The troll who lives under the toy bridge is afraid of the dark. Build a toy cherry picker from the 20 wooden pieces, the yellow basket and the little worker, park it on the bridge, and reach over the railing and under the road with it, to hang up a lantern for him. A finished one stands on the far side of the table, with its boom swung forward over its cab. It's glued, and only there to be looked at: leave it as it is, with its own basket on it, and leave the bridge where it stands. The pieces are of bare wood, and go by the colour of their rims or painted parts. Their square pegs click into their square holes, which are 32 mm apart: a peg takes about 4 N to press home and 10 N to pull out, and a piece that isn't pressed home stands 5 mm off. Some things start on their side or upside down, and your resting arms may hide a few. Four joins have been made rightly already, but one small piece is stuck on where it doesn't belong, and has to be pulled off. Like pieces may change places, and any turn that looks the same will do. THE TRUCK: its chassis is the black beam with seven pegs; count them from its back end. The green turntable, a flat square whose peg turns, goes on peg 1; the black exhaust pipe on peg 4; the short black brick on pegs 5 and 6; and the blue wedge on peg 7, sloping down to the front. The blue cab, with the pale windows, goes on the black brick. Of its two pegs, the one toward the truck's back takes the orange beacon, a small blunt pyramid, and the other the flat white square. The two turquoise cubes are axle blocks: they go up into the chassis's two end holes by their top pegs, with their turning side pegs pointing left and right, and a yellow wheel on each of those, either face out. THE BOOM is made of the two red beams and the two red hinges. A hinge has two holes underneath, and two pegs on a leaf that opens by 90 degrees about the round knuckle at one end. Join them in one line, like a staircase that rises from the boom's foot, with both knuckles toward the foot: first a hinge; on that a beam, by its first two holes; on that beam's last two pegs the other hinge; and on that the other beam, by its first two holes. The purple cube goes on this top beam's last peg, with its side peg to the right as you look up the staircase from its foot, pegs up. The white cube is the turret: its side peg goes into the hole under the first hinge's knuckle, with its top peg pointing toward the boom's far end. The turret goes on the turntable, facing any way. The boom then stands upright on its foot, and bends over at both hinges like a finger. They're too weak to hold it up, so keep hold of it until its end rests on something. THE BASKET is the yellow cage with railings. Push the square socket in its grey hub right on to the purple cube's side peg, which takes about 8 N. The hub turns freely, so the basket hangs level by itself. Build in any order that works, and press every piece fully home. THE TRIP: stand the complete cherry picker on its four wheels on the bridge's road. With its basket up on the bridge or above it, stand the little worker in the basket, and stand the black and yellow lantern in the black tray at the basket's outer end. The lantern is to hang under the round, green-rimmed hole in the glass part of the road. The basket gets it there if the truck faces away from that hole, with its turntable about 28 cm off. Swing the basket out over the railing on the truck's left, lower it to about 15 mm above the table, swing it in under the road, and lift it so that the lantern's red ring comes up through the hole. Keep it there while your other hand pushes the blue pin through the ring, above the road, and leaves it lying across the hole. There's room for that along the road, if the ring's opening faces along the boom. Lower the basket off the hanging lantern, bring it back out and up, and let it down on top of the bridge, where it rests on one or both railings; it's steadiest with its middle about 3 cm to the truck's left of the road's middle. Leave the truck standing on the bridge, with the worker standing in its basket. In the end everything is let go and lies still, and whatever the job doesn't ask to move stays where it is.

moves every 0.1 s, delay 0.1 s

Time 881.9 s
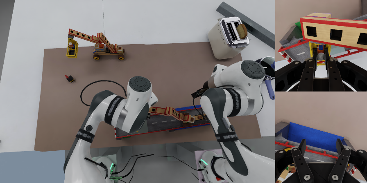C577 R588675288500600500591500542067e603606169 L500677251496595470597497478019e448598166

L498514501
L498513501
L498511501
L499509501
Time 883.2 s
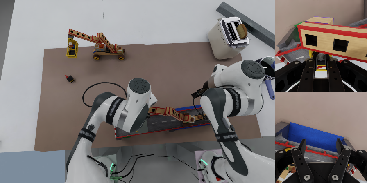C577 R588675288500600500591500542067e603606169 L500681252496596471598497478019e448598166

L498501499501500501515
L498500499501500501508
L497499500
L496497501
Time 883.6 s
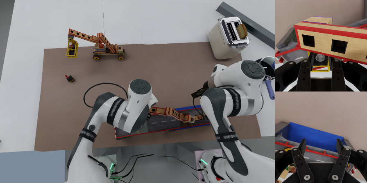C577 R588675288500600500591500542067e603606169 L500682251496596471598498478033e448598166

L497497501
L498497500
L499498499
L499498499
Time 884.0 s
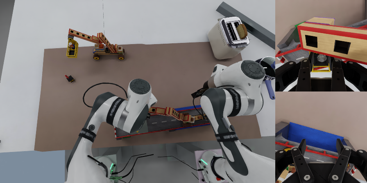C577 R588675288500600500591500542067e603606169 L499682252495596471598498478033e448598166

L499498499
L499498499
hold
hold
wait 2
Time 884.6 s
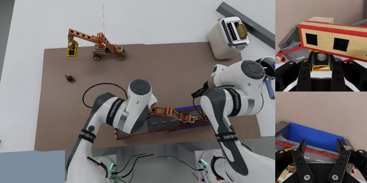C577 R588675288500600500591500542067e603606169 L499681252495596472598499478033e448598165

hold
L499496499
L500492499
L500481499
L500470499
L501458500
L502451501
L500446503501500500500
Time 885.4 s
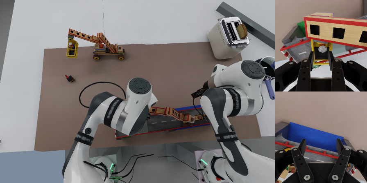C577 R588675288500600500591500542067e603606169 L499674251495596472598499479033e448598164

L497444505501499501500
L487444511502497501500
L478445516503495501500
L469459522505494501500
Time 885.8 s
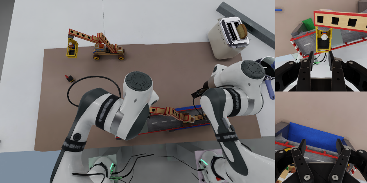C577 R588675288500600500591500542067e603606169 L496658252495597475598501480033e448598163

L463473526505493501500
L464485524505493501500
L463497524505493501500
L462505525506494501500
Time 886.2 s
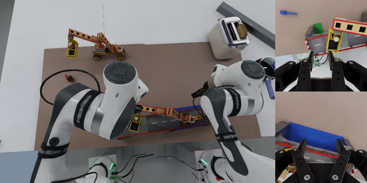C577 R588675288500600500591500542067e603606169 L486650259495598481599503488033e446598163

L461512527507494502500
L471512519505496501500
L471516517505497501500
L468517518506497501500
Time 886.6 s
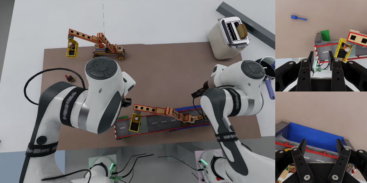C577 R588675288500600500591500542067e603606169 L476651266495599486600505497033e445598163

L462519522508496502500
L470516516506497501500
L469516516506497501500
L467517518506497502500
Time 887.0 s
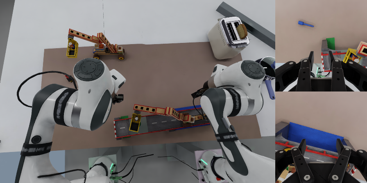C577 R588675288500600500591500542067e603606169 L467656272494599492600506503033e445598161

L462519522507496502500
L470516517505497501500
L469517517505497501500
L467517519506496502500
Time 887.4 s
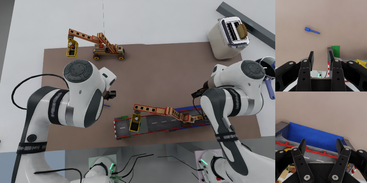C577 R588675288500600500591500542067e603606169 L459660277493600497599507509033e445598161

L462519522507496502500
L471515516506497502500
L470516517506496502500
L468517519506496502500
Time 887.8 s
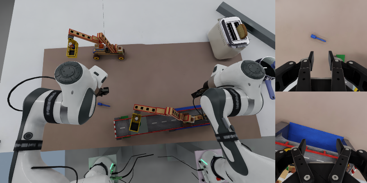C577 R588675288500600500591500542067e603606169 L448664283491600503599508515033e444598161

L463519522507494502500
L470516517505495502500
L469517518505495502500
L468518521505494502500
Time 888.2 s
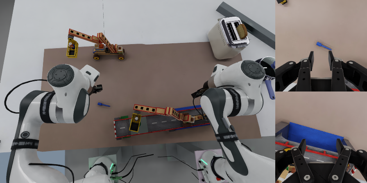C577 R588675288500600500591500542067e603606169 L439668288489599509598509520033e443598161

L464521526506493502500
L472518522505494501500
L471521524504494501500
L468522527505494501500
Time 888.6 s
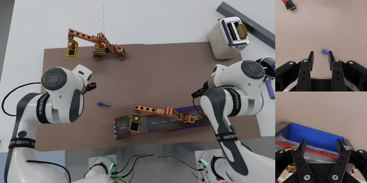C577 R588675288500600500591500542067e603606169 L430671292487598515596509526033e443598162

L463524531506493501500
L471522526504494501500
L470523526504494501500
L468523528504493501500
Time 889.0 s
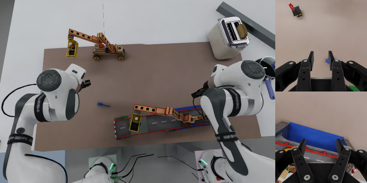C577 R588675288500600500591500542067e603606169 L422675297485597520595508532033e442598165

L463524531506492501500
L470521526504494501500
L468523526504494501500
L467524528505493501500
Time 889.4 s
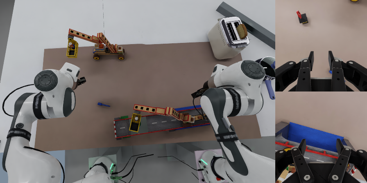C577 R588675288500600500591500542067e603606169 L412680303482595525592507538033e439598170

L462525531506492501500
L469523526504494501500
L468524526504494501500
L466524528505493501500
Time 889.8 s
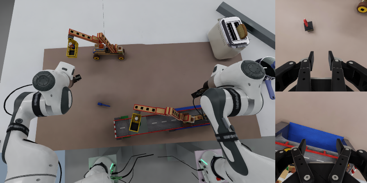C577 R588675288500600500591500542067e603606169 L403684309479593529589506544033e437598175

L461524532506492501500
L468521527504494500500
L466523529504494500500
L464523532505493500500
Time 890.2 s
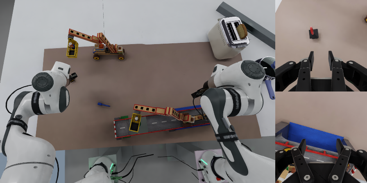C577 R588675288500600500591500542067e603606169 L394689313476591533587505550033e434599180

L461523534506492501500
L466522530505494500500
L470522528504495500500
L474521526503495500500
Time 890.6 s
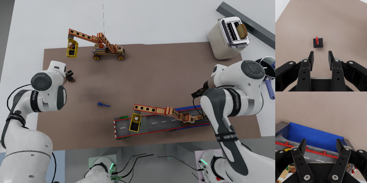C577 R588675288500600500591500542067e603606169 L386692318473589537584503555033e431600185

L476520524503496500500
L479519522502496500500
L481518520502497500500
L482516518502497500500
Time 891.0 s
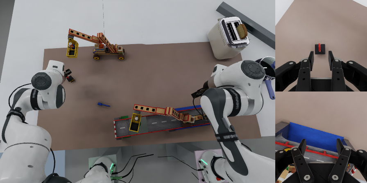C577 R588675288500600500591500542067e603606169 L381695322471588539582502557033e428602190

L485514517502497500500
L486515515
L487516515
L487518515
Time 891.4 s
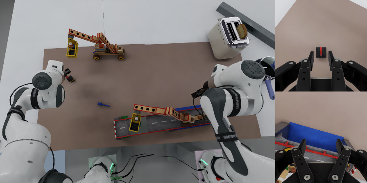C577 R588675288500600500591500542067e603606169 L379697324470587539581501559033e427603192

L488517514
L489515514
L490513513
L490511512
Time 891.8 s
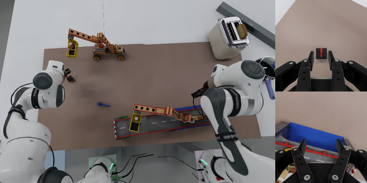C577 R588675288500600500591500542067e603606169 L378699324470587539581501559033e426603193

L491510512
L491510511
L492510511
L495509509
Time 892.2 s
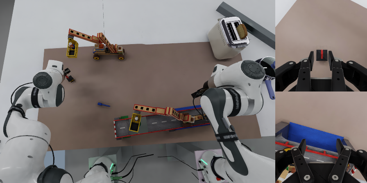C577 R588675288500600500591500542067e603606169 L377700325469587539580501560033e426604194

L498505506
L501501502
L502497499
L502496497
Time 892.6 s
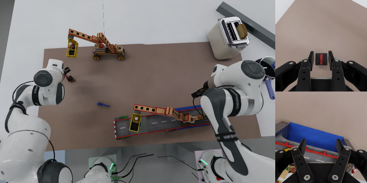C577 R588675288500600500591500542067e603606169 L375703328470587539580501560033e424606198

L502496496
L501497495
L501497495
L501497495
L501497495
L501498495
L501499495
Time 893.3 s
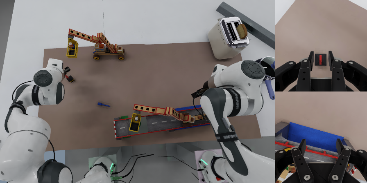C577 R588675288500600500591500542067e603606169 L375702329470587540580500560033e424606198

L501500495
L501501495
L501501496
L501501497
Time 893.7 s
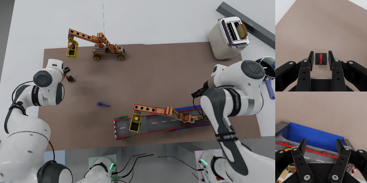C577 R588675288500600500591500542067e603606169 L375702328470587540580501560033e424605197

hold
hold
hold
hold
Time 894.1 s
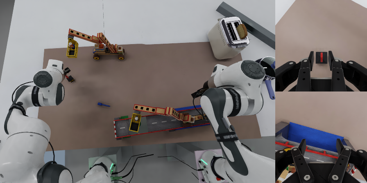C577 R588675288500600500591500542067e603606169 L376702327470587539580501560033e424605197

hold
L500505501
L500509502501499500500
L500516502
L499519503
L499521505
L498518508
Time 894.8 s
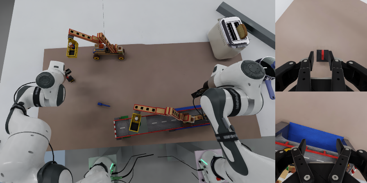C577 R588675288500600500591500542067e603606169 L376705325469587538579502561033e424605197

L498518510
L498517511
L498518512
L498518512
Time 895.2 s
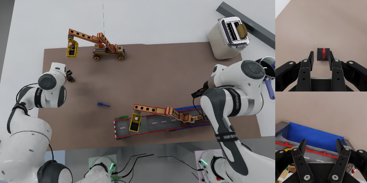C577 R588675288500600500591500542067e603606169 L376708324469587538579502561033e424605197

L498517512
L499516512
L499513512
L499510512
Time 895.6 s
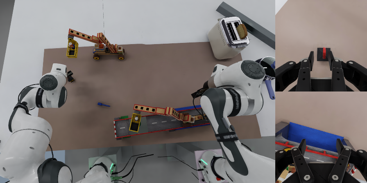C577 R588675288500600500591500542067e603606169 L376710324469587538579502561033e423606198

L499509512
L499508512
L499508510
L499506509
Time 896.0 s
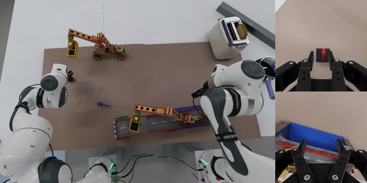C577 R588675288500600500591500542067e603606169 L376712325469587539579501561033e423607200

L499502507
L498498505
L499497503
L499497500
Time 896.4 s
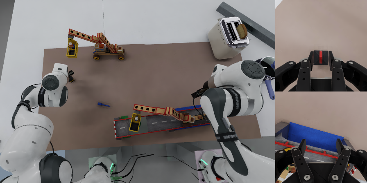C577 R588675288500600500591500542067e603606169 L376713328470586540580500561033e422608202

L500499498
L500500498
L500500497
L500500497
L500500498
L500500498
L500500498
L500500498
L500500498
hold
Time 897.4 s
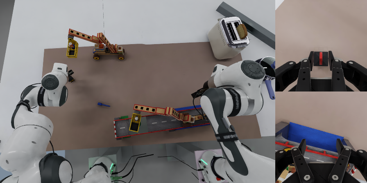C577 R588675288500600500591500542067e603606169 L375713328469586540580500561034e422608202

hold
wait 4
L501499499500500500466
L501499499500500500466
L501499499500500500467
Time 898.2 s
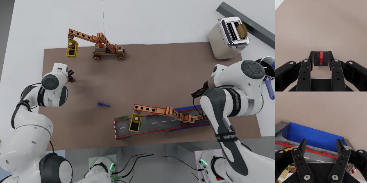C577 R588675288500600500591500542067e603606169 L375713328469586540579500561024e422608202

L501499499500500500484
L501499499500500500494
L501499499500500500494
L501499499500500500494
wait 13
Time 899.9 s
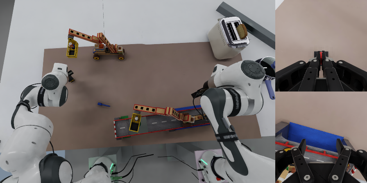C577 R588675288500600500591500542067e603606169 L376713327469586540579500561005e423607201

hold
L501494499
L502489499
L512479492500503500494
L521472485500505500494
L531471477499507499494
L536474470499508499494
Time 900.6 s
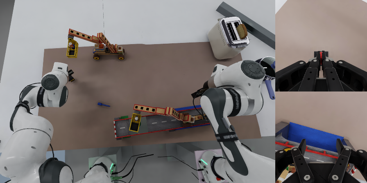C577 R588675288500600500591500542067e603606169 L379707326469586541581501559005e425606197

L537478467499509498494
L527486473499507498494
L527487474499507498494
L529487475499507498494
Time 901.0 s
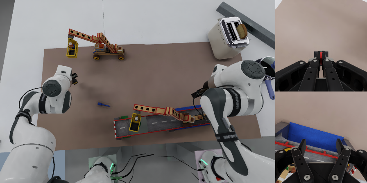C577 R588675288500600500591500542067e603606169 L389700319472586542585501553005e430601187

L534485475500508498494
L529487479500507499494
L531485478500507499494
L533483476500508498494
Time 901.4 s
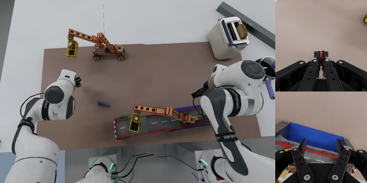C577 R588675288500600500591500542067e603606169 L397698313474586544587501549005e434599179

L537481475500509498494
L530484479500507498494
L531483478500507498494
L533482477500508498494
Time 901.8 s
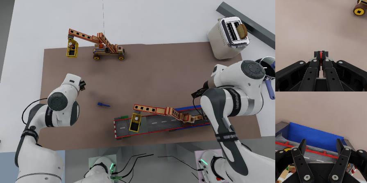C577 R588675288500600500591500542067e603606169 L407693306477587545590502543005e439598169

L537481475501509498494
L531483480501508498494
L531482478501508498494
L533481477501509498494
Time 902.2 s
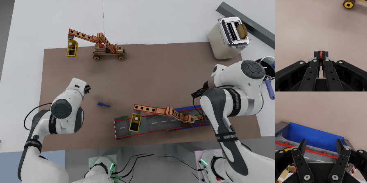C577 R588675288500600500591500542067e603606169 L416689299480587546593502537005e442598159

L537479476501509497494
L530482480501508497494
L531481479501508497494
L533480478501509497494
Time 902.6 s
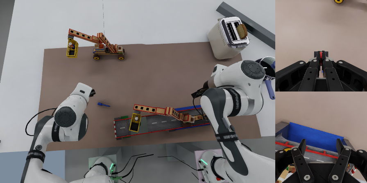C577 R588675288500600500591500542067e603606169 L425685293483587547595502531005e443599149

L538479476501510497494
L532482481501509497494
L533481480501509497494
L534480478501509497494
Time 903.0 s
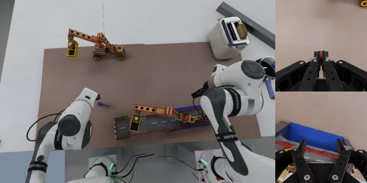C577 R588675288500600500591500542067e603606169 L434681286486587547597503525005e443602140

L539478476501510497494
L533481481501509497494
L535480479502509496494
L537480478502510496494
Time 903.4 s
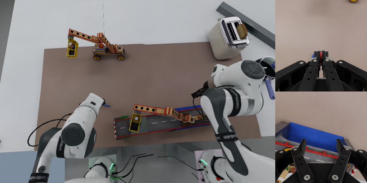C577 R588675288500600500591500542067e603606169 L443676280488587548598503519005e441605131

L542478476501511497494
L535481480501510497494e498514475
L536480479501510497494e497515475
L537479478501510497494
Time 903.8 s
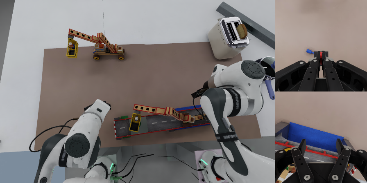C577 R588675288500600500591500542067e603606169 L452672274492587548599502513005e439608124

L542478476501511497494
L537481480501510497494
L538479479501510496494
L540478478501510496494
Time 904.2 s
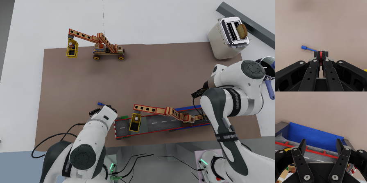C577 R588675288500600500591500542067e603606169 L461668267495587549600502506005e438612119

L544476476501511496494
L538478481501510496494
L539476480501510496494
L541475479501510496494
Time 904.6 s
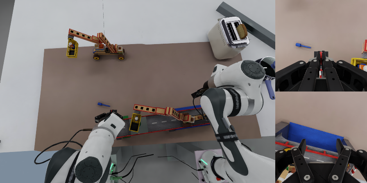C577 R588675288500600500591500542067e603606169 L469665261498587549600502500005e435615114

L547473476500511496494
L540476480500510496494
L542478478500510496494
L543481477500510496494
